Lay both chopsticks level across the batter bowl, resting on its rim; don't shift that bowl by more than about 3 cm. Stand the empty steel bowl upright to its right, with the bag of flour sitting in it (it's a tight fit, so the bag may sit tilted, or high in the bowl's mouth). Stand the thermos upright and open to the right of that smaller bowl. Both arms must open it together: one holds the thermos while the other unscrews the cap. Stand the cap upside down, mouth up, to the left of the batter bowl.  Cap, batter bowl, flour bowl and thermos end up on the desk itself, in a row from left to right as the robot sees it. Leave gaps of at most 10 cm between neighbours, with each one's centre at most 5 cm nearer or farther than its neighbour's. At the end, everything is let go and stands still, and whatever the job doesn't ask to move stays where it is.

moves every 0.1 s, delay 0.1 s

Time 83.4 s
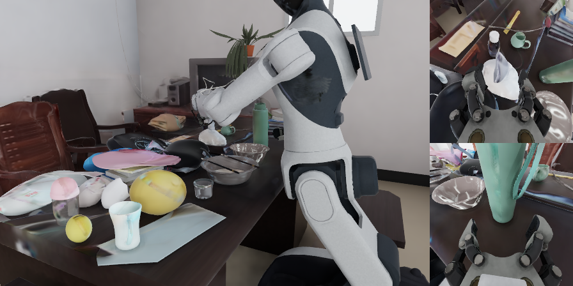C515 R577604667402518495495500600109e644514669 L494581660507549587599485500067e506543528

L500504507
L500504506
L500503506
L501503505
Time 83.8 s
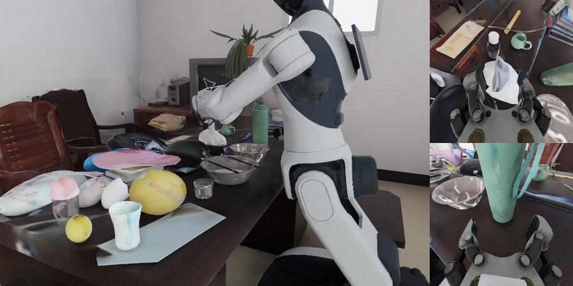C515 R577604667402518495495500600109e644514669 L494583663507550587599485500065e507542532

L500503505
L500503504
L500502502500500500460
L500500501500500500460
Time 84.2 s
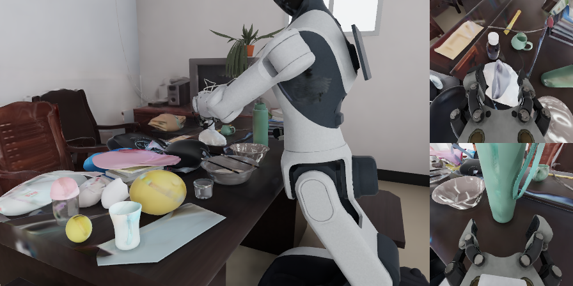C515 R577604667402518495495500600109e644514669 L494584665507550586599485500059e508541534

L500500500500500500460
L500500500500500500465
L500500500500500500467
L500500500500500500468
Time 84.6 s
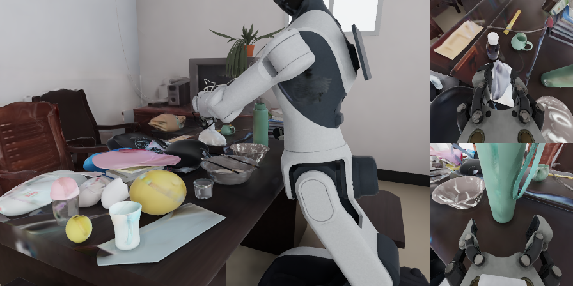C515 R577604667402518495495500600109e644514669 L494584665507550586599485500032e508541534

L500500500500500500469
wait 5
L501492499499500500490
L503483498498500499490
L505471498498501498490
L507461499498501497490
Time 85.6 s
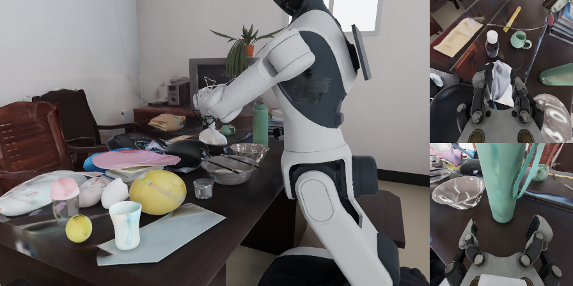C515 R577604667402518495495500600109e644514669 L495582663508553584599484501031e507541533

L512460495498501497490
L517464491497501497490
L522474485497501497490
L525479483498501497490
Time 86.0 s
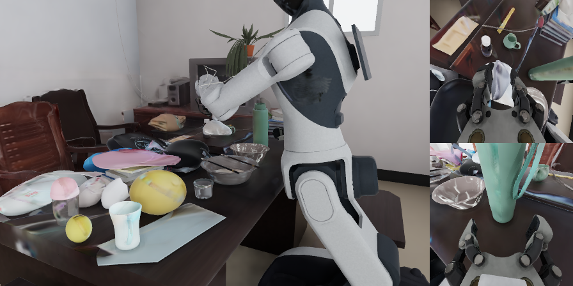C515 R577604667402518495495500600109e644514669 L501570660511558581598480501031e504539530

L528488480497501497490
L528494479497501497490
L529496478497501497490e504514486
L530498478497501497490e505514487
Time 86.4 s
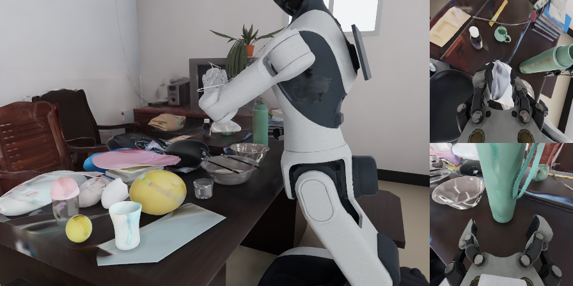C515 R577604667402518495495500600109e644514669 L511566651513563577597477502031e503542525

L529495479498501497490
L528495478497501497490
L530498478497501497490
L530498478497501497490
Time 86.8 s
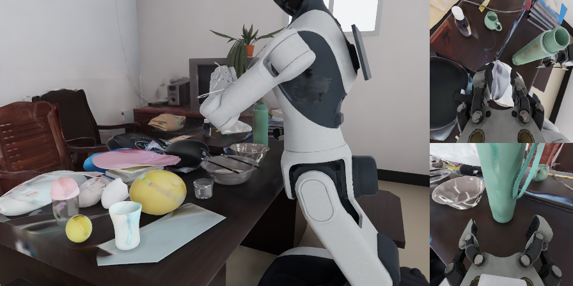C515 R577604667402518495495500600109e644514669 L522566642516566573596473503031e504546520

L529502478496501497490
L528505479496501497490
L522516484496501496490
L514526490496501496490
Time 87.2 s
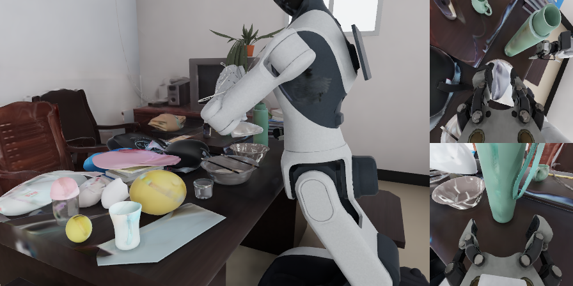C515 R577604667402518495495500600109e644514669 L533568633520570569595469504031e505549516

L506532496496500497490
L502529499498500498490e512512497
L501518500e509509498
L502513501
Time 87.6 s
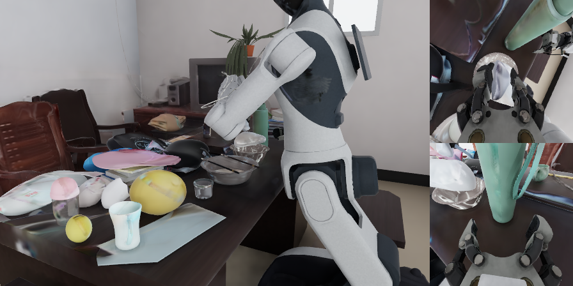C515 R577604667402518495495500600109e644514669 L535579631522573565594467505031e508552514

L501513502
L502515499
L501508500
L501505501
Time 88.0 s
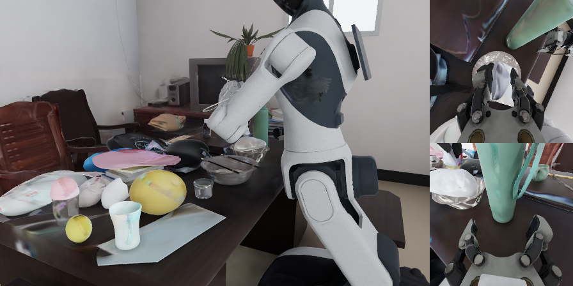C515 R577604667402518495495500600109e644514669 L535585631522572565594466506031e510554513

L501506501
L502506500
L502506500
L501505501
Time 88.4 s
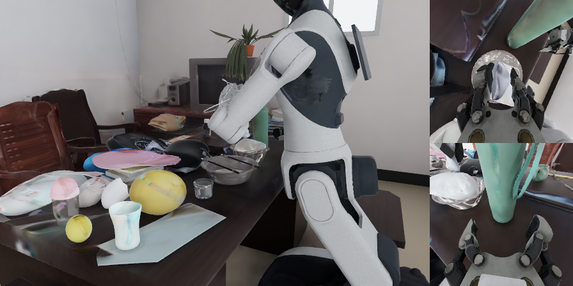C515 R577604667402518495495500600109e644514669 L535588631522572565594466505031e511555512

L501505501
L501505501
L501502501
L501500500
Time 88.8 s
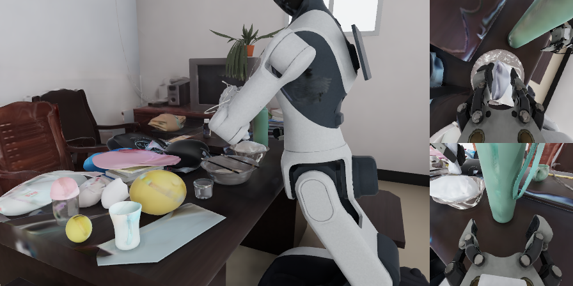C515 R577604667402518495495500600109e644514669 L535590631522572565594466505031e511555512

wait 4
L501499501500501500540
L501499501500501500540
L500500500500500500540
L499501500499500500522
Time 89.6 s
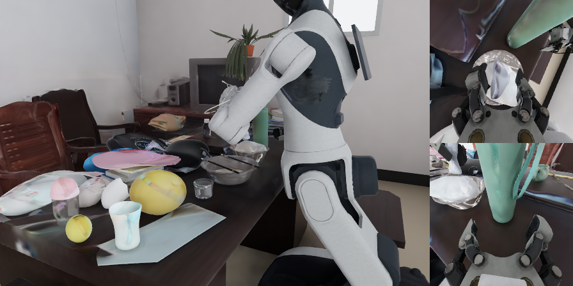C515 R577604667402518495495500600109e644514669 L536590631523572566594466504064e511555512

L499501500499500500508
hold
hold
hold
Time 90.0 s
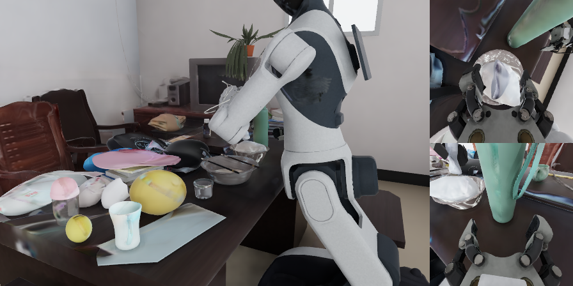C515 R577604667402518495495500600109e644514669 L536590631523572565594466505079e511555512

hold
L499493495
L497486491
L494476486
L493472483
L492469482
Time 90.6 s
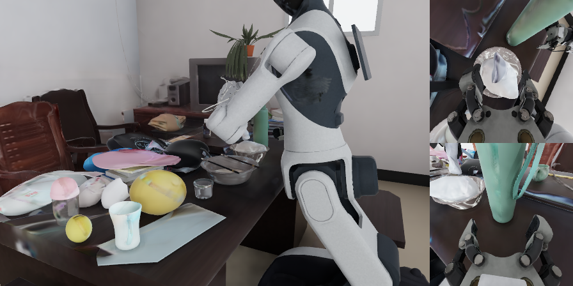C515 R577604667402518495495500600109e644514669 L534584627523573565594466505079e509554509

L492469482
L492469482
L493470482
L495482490
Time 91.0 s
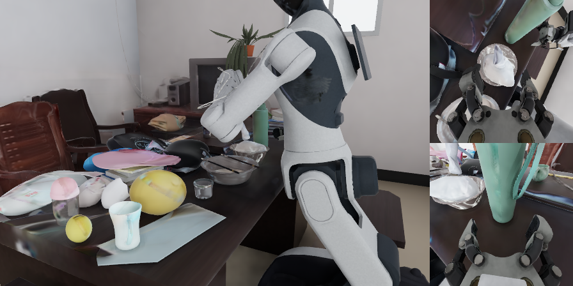C515 R577604667402518495495500600109e644514669 L532572619523573565594466505079e505551505

L497494497
hold
hold
hold
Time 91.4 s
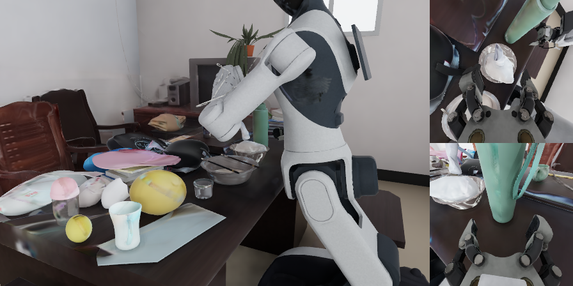C515 R577604667402518495495500600109e644514669 L531569618523572565594466505079e504550503

hold
hold
hold
hold
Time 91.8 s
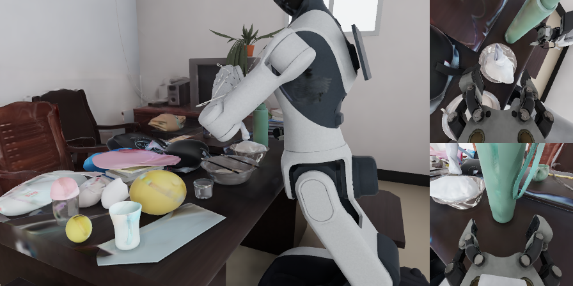C515 R577604667402518495495500600109e644514669 L531569617523572565594466505079e504550503

hold
hold
hold
hold
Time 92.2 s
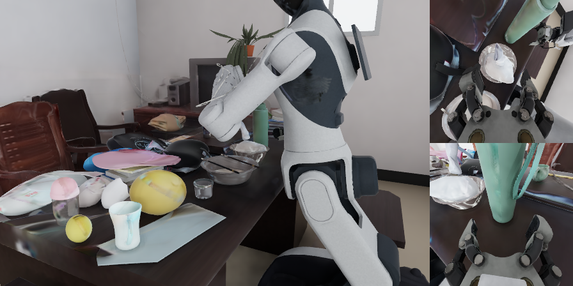C515 R577604667402518495495500600109e644514669 L531569617523572565594466505079e504550503

hold
hold
hold
hold
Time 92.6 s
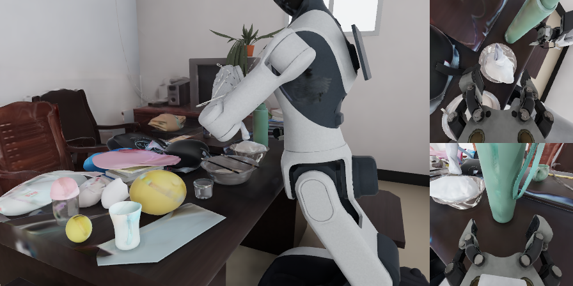C515 R577604667402518495495500600109e644514669 L531569617523572565594466505079e504550503

done
